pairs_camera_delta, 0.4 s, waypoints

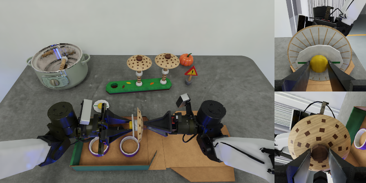R 32 103 477, -100 -1 1, 1 42 91, 26. L -28 105 477, 100 -3 8, 7 78 -62, 26. Camera 605, 0 -65 -76

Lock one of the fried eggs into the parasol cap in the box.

R: position x=-8 y=+4 z=-4 rotation rx=-5.3 ry=-0.9 rz=-1.2 grip=-26 | L: position x=+18 y=+3 z=-14 rotation rx=+6.7 ry=+2.0 rz=+1.2 grip=-26
